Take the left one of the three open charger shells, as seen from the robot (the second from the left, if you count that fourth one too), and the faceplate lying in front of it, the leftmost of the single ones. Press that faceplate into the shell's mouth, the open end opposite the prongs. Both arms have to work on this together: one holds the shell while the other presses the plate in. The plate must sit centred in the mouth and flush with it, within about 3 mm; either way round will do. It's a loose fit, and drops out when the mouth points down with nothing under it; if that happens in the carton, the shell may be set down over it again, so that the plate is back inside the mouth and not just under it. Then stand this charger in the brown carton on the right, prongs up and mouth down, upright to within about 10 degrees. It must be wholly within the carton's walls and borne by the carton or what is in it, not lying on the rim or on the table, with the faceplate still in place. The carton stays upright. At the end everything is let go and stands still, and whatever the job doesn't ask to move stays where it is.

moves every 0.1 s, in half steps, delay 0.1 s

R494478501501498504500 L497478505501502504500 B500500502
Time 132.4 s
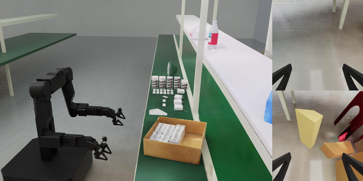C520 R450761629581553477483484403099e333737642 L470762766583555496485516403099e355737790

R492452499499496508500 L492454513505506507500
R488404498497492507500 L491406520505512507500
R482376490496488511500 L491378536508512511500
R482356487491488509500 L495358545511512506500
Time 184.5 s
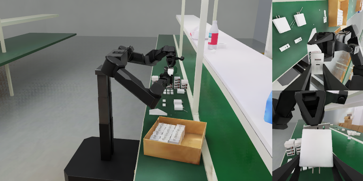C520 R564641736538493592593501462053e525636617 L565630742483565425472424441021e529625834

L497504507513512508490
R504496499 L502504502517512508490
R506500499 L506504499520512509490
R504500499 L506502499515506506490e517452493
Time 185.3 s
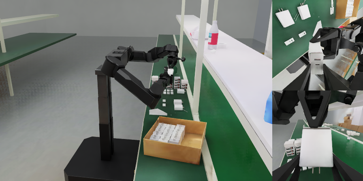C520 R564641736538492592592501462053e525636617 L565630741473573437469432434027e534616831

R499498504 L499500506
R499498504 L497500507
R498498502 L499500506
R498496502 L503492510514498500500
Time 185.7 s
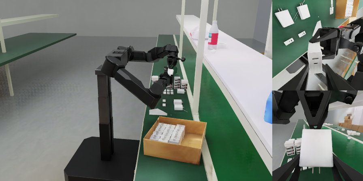C520 R564642736538493592593501462053e525636617 L565631741473573437469431434031e534616831

R498496502 L506482511526496496500
R498498502 L513472504517496489500
R498498502 L504478497503502493500e500454502
R498498502 L499498496500502500468e498472502
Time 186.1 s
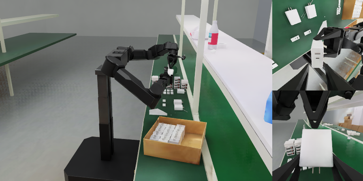C520 R564641736538492592592501462053e525636617 L565628743475579444470439427031e535610831

R498496502 L507494505502498498468
L511492506499496496483
L511492506
L505492503
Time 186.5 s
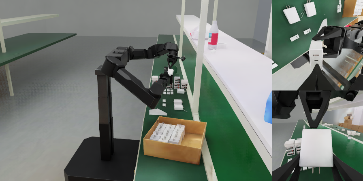C520 R563641736538492592593501462053e525636617 L564629742474580446469440427000e535607830

L504492501
L501502496
L499510490
L494514489
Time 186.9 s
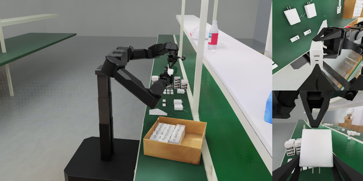C520 R563641736538492592593501462053e525636617 L565629742475580445469440426000e535607831

L490516489
L489514492e502492498
L489510492e500488500
L492498503
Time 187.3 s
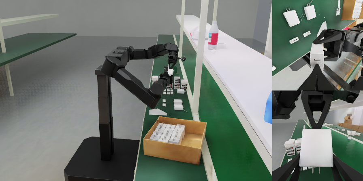C520 R563641736538493592593501462053e525636617 L566631741476579444470439427000e535607831

L497482510
L491472522
L486468530
L483478525
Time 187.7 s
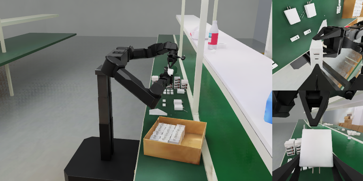C520 R563641736538493592593501462053e525636617 L565628744475580445469439427000e534605832

L483486511
L478492503
L478490503
L479490507
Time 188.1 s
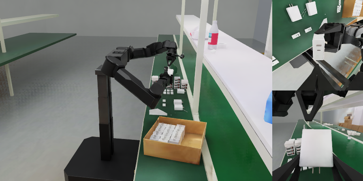C520 R563641736538493592593501462053e525636617 L563626747475580445470439426000e531604835

L484490502
L488494500e494486503
L492494497e498486500
L494500501
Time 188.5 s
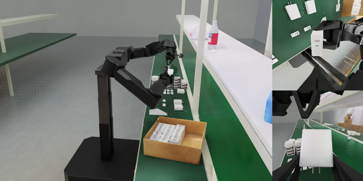C520 R563641736538493592593501462053e525636617 L561624748475579444470439427000e529603836

L492504497
L493504497
L493504497
L496500499
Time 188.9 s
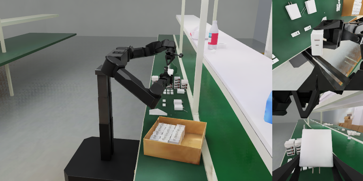C520 R563641736538493592593501462053e525636617 L561625748475580445469439427000e529602836

hold
hold
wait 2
Re510472503
Re523444505
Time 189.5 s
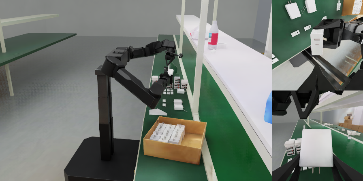C520 R564641736538491592592502462053e526635617 L561625748475580445469439427000e529602836

R496506503496498499490e529424508
R494508501e526426510
R494508501e527420516
R494500501e530412522
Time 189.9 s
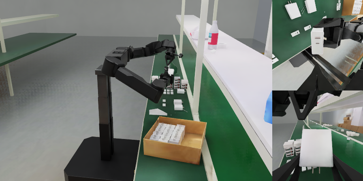C520 R564641736538492592592501462053e530625619 L560625748475580445469439427000e529602836

R500496500e528406526
Re527406530
R503502493e523406535
R505500493e519418532
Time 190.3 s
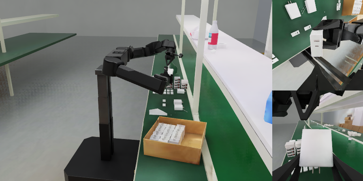C520 R563641737537491592593502463053e534613623 L560625748475580445469439427000e529602836

R505498493
R505500493
R505498493
R503496495
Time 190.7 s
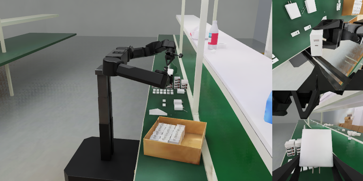C520 R563641736538492592593501462053e536607625 L560625748475580445469439427000e529602836

R502494498
R500498500
hold
hold
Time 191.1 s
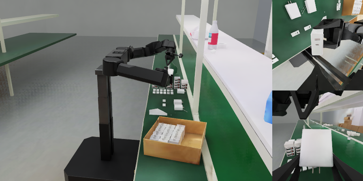C520 R564641736538492592592501462053e536605626 L560625748475580445469439427000e529602836

R502498498
R502498498 B501496500
B501491500
B501486500
B500482500
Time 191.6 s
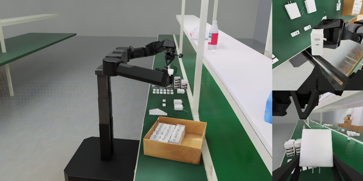C520 R564641735538492592592501462053e536604626 L560625747475580445469439427000e529602835

B500480500
B500479500
B500479500
B500479500
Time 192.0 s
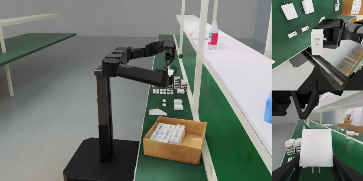C520 R563641731538492592592501462053e535604621 L560625743475580445469439427000e528602831

B500480500
B499480500
B499480500
B499480500
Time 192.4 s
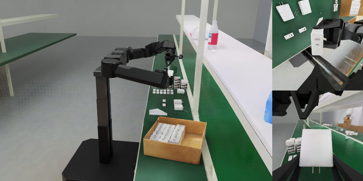C520 R562641726538492592592501462053e535604616 L559625738475580445469439427000e527602826

B499480500
B499480500
B499480500
B498480500
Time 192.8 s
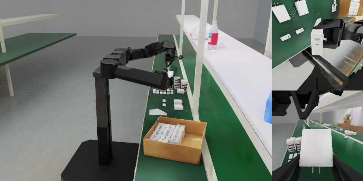C520 R561641721538492592592501462053e534604611 L558625733475580445469439427000e527602821

B498480500
B498479500
B498479500
B498479500
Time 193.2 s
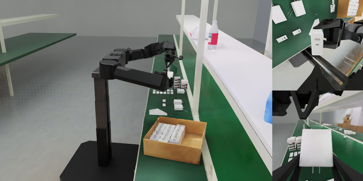C520 R560641716538492592592501462053e533604606 L557625728475580445469439427000e526602816

B498480500
B498480500
B498480500
B498480500
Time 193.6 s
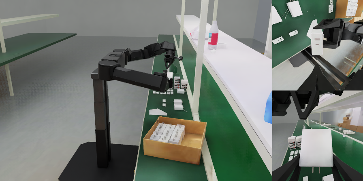C520 R560641711538492592592501462053e532604601 L556625723475580445469439427000e525602811

B498480500
B498480500
B498480500
B498480500
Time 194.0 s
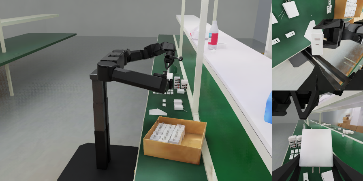C520 R559641706538492592592501462053e531604597 L555625718475580445469439427000e524602806

B498480500
B498484500
B499489500
B499494500
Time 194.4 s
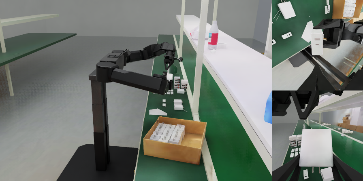C520 R558641701538492592592501462053e530604592 L555625713475580445469439427000e523602802

hold
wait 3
R502498484498502500490
R503500465494502503490
R507502438493506505490
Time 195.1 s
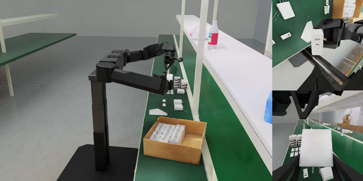C520 R558641700538493592593501462053e529604590 L554625713475580445469439427000e523602801

R512502419493510505490e455492430
R506504418493508505490e453498428
R505500421495508505490
R503498425495508505490
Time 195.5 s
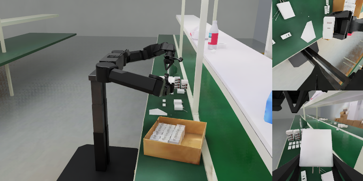C520 R560643686542500591591502458053e522601579 L554625713475580445469439427000e523602801

R504496427494508503490
R505500422493508505490e445496441
R505504422493508505490e441502442
R509496422496510503490
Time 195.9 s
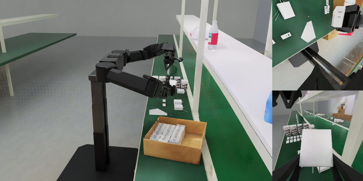C520 R561644672546507589589503454053e514599569 L554625713475580445469439427000e523602801

R507500424495508505490
R511502422493510505490
R520500414492512503490
R520504412490512503490e439502458
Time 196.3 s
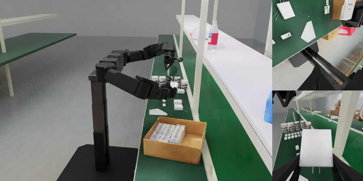C520 R561644659548512587587504451053e504597560 L554625713475580445469439427000e523602801

R519506410490514503490e440506460
R520496412496514501490
R518504415493512505490
R518504415490512503490
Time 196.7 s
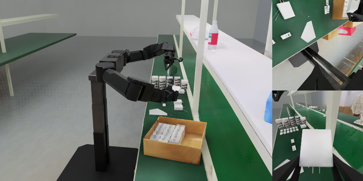C520 R562646644552519583584505446053e493597554 L554625713475580445469439427000e523602801

R520498412492512501490
R517506409490512503490
R517508409491514505490e452504479
R517504409490514503490e455506480
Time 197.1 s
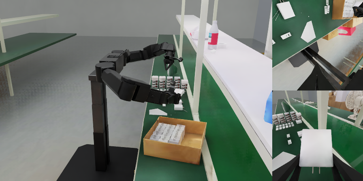C520 R564647630555526580582504442053e486595550 L554625713475580445469439427000e523602801

R517498409494514501490
R517504411492512503490
R517504411492512503490
R519500408490514503490
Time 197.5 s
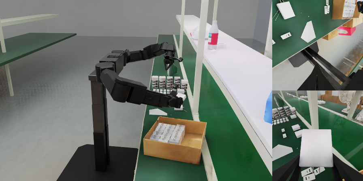C520 R565648616557531576579505438053e479596548 L554625713475580445469439427000e523602801

R516500405490514503490
R515500407490512503490
R514506405490512503490
R514506405490512503490
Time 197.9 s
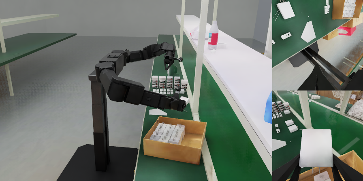C520 R567649601560537571576503435053e476595546 L554625713475580445469439427000e523602801

R513508407488512504490
R511510407487508506490
R511514407487502508490
R515512419489504506490e508506501
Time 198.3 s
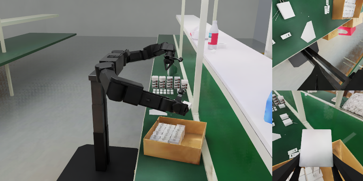C520 R568651587559544568575502434053e475594546 L554625713475580445469439427000e523602801

R524518426485500506490e527508508
R519524439485488508490
R525518452489494506490
R529518449487494506490
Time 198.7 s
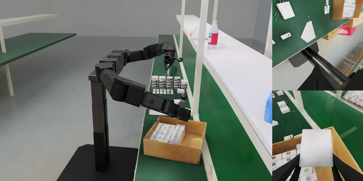C520 R569655574553554566578500437053e480595548 L554625713475580445469439427000e523602801

R517526451485484510490
R528524457489492508490
R527514466491494505490
R513516466491492505490
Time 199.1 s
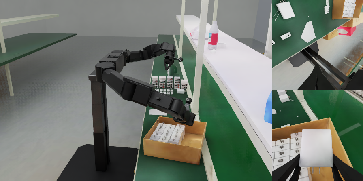C520 R571659566542562566584500446053e490596552 L554625713475580445469439427000e523602801

R520516471492496503490
R517514481494494503490
R517510489496494503490e549498533
R516508496e543494530
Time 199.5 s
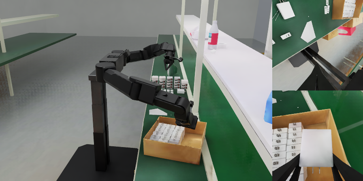C520 R572661560537566565587500451053e498597557 L554625713475580445469439427000e523602801

R504516489491496507490
R504506485493496505490
R510504486494496503490
R511506492494494503490
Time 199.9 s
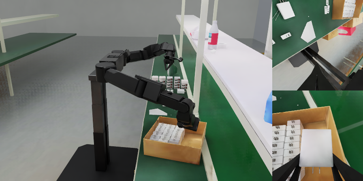C520 R573663558533568565589501454053e505596561 L554625713475580445469439427000e523602801

R510506497494498503490
R504508499
hold
hold
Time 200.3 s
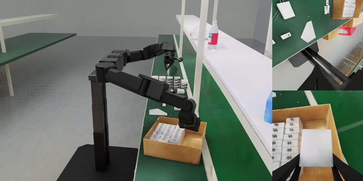C520 R574664557531571564590501455053e509597565 L554625713475580445469439427000e523602801

hold
B499494500
B499490500
B499485500
B499482500
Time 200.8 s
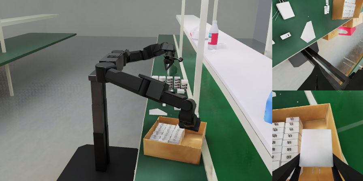C520 R574664556531571563589501455053e509597564 L554625712475580445469439427000e523602800

B499481500
B499481500
B499481500
B499481500
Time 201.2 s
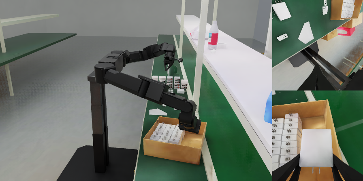C520 R573664551531571563589501455053e508597559 L554625707475580445469439427000e522602795

B499481500
R502498502 B499481500
R502498502 B499481500
B499485500
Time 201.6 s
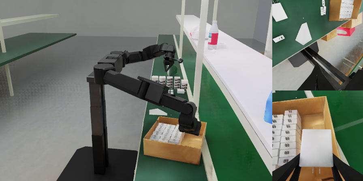C520 R572664547531571563589501455053e507597555 L553625703475580445469439427000e521602791

B499490500
B499494500
hold
hold
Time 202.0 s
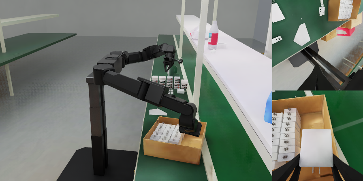C520 R572664544531571564589501455053e507597552 L553625700475580445469439427000e521602788

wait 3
R497508507498496502490
R494516513494492503490
R492534525491486505490
R488544540493482507490
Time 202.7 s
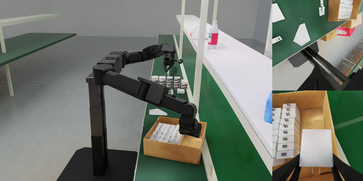C520 R572667544529574561591500457053e507597552 L552625700475580445469439427000e521602788

R484556531491484507490
R490556526495486507490
R492556511495492505490
R494560499491496505490e509536507
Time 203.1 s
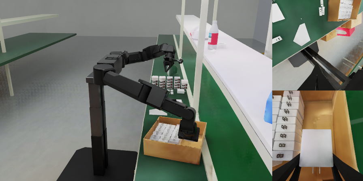C520 R570677548520579558594501466053e508601553 L552625700475580445469439427000e521602788

R490552485493500505490
R498540484494504501490
R500528486490502501490
R501520490494502501490
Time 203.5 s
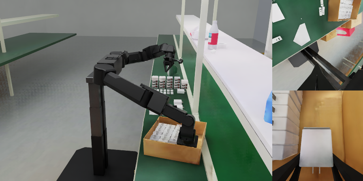C520 R567689545516584552594502467053e511607554 L552625700475580445469439427000e521602788

R501514492496502501490
R497512490492500503490
R495506491492500503490
R497504490492500501490
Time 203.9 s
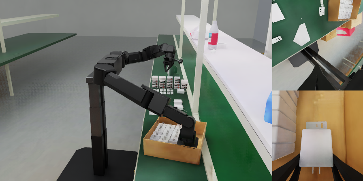C520 R568692544515586548594502467053e512609555 L552625700475580445469439427000e521602788

R497500492492500501490
R497496494490500503490
R498492498488500504490
R500488502488500502490
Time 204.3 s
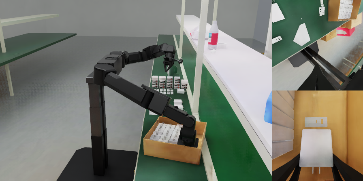C520 R568693543512590541594502467053e512608555 L552625700475580445469439427000e521602788

R496488503488500504490
R492486503487500506490
R494482503483500507490
R494480503482500505490
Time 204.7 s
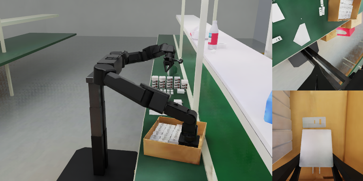C520 R569692544509595529594502466053e510606554 L552625700475580445469439427000e521602788

R492474503479498505490
R492472503477498507490
R493470505473498506490e489464492
R497466505468500505490
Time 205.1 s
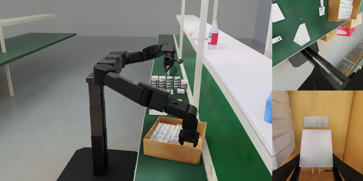C520 R569689546503599512594501465053e509603553 L552625700475580445469439427000e521602788

R488468502465496509490
R489478506469500509490
R489484510469500509490
R492484515469496509490e500494502
